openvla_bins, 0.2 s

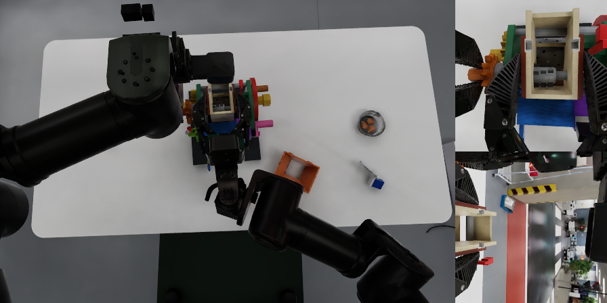R -16 -131 686, -7 -91 42, 100 -8 0, 64. L -114 -94 711, 0 24 97, 8 97 -24, 19. Camera 867, -1 -17 -99

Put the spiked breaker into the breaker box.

128 128 128 128 128 128 138 131 128 129 128 128 128 15
